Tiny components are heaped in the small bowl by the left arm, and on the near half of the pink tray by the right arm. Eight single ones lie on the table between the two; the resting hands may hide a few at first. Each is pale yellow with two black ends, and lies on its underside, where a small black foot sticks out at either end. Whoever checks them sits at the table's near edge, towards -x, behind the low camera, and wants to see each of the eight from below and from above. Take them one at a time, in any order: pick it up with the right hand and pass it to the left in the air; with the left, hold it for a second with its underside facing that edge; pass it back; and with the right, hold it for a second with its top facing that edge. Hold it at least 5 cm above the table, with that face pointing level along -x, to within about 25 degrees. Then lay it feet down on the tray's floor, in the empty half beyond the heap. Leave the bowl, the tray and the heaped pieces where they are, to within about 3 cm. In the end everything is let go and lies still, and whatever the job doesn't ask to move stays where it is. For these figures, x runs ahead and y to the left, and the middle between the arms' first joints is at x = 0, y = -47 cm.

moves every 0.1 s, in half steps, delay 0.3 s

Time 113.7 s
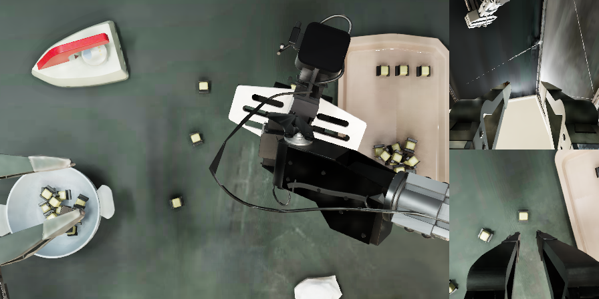C586 R525701279514590542596498471022 L472623250593467519480500598042

R494512500
R494512500
R496508498
R496502498
hold
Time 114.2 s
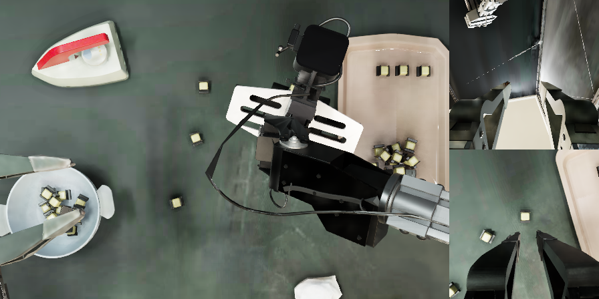C586 R524702279515589543596498471022 L472623250593467519480500598042

hold
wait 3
R502518509500500500508
R505536517500502500508
R510548526500504500505
R514554530
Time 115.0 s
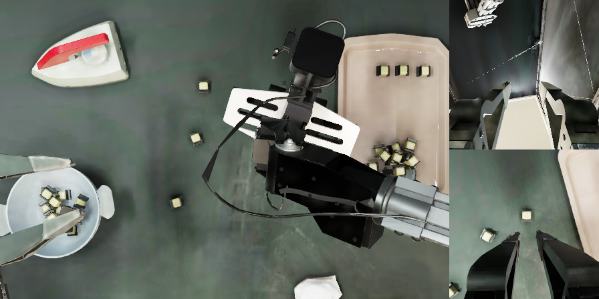C586 R524703279515589543596497471023 L472623250593467519480500598042

R517544528
R516536520
R515522511
R514514506
R514508503
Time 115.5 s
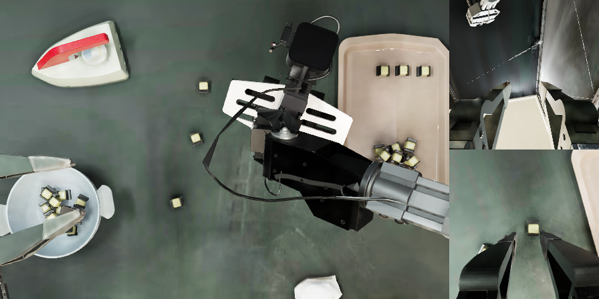C586 R524712283515589544596498470029 L472623250593467519480500598042

R515506502
R514506501
R513506502
R508504503
R507502502
R504500502
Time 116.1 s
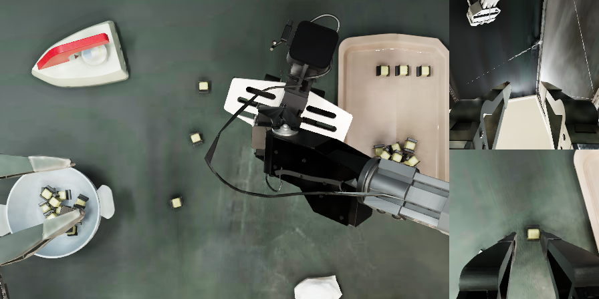C586 R524713283515589543596498470029 L472623250593467519480500598042

hold
hold
hold
R500498500500500500470
R500498500500500500470
R500498500500500500484
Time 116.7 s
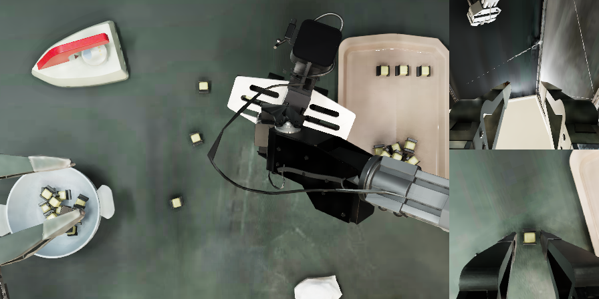C586 R525714284516589543595497470029 L472623250593467519480500598042

R499498501499500501488
R499498501499500501488
R499500499500500500488
R499476499
R500452500
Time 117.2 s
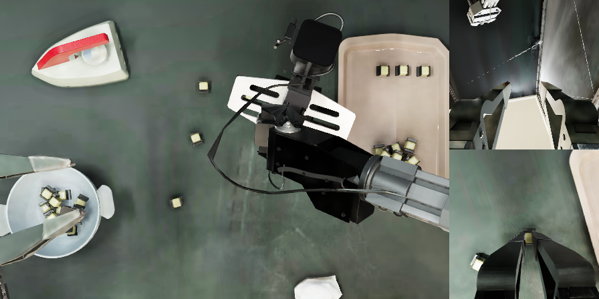C586 R525714284516589543595498470012 L472623250593467519480500598042

R487410482490488504490
R473378468479474506490
R460364450466462507490
R454366439459456508490
R459360443461460508490
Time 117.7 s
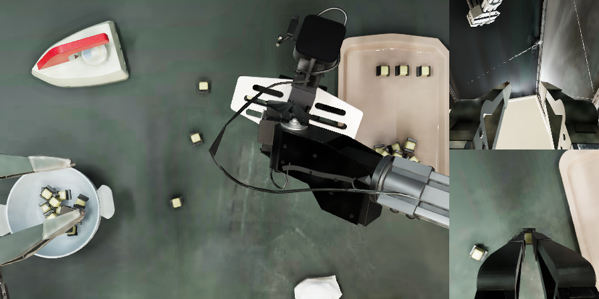C586 R526706282516591539597494475012 L472623250593467519480500598042

R464354449467466509490
R469350458471472507490 L515520505493500498500
R472350463474476507490 L532538508485502498500
R476368471480480508490 L558568512473502495500
R481392474483482505490 L574588519465500491500
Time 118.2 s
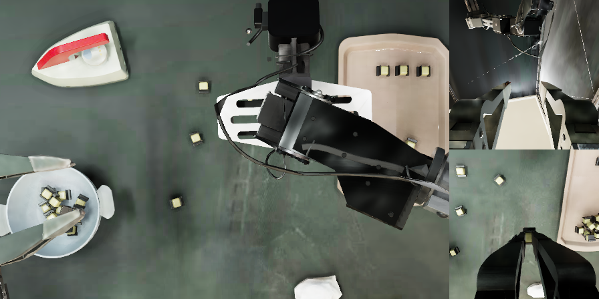C586 R520678270506599515599493507012 L472623250593467519480500598042

R484428482487486504490 L584596521461500490500
R485450487491490502490 L587592523459498488500
R489474494494494503490 L594584528462498489500
R493488498 L599576528464498487500
R492496500 L596544531475498490500
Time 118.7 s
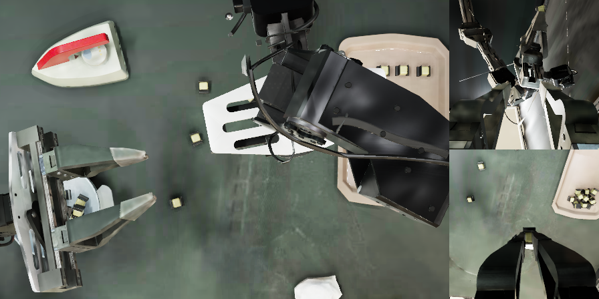C586 R517653264502600501598498522012 L486642253592470526481524595042

R491498502 L594516531483500491500
R490500501 L574490527492500494500
R493500501 L554478521
R494500500 L543472515
R496500501 L538470511
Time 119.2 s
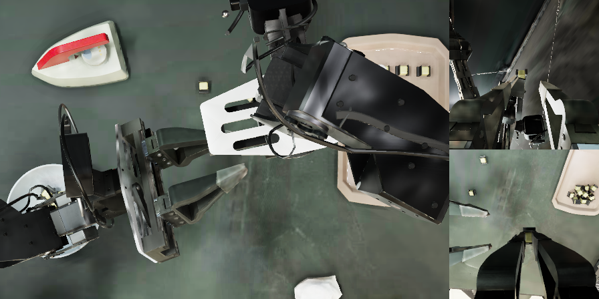C586 R516651263502600499597498523012 L507656259590473534481546587042

R497500500 L532472508
L527474505
L517476501
L507478499
L503480497
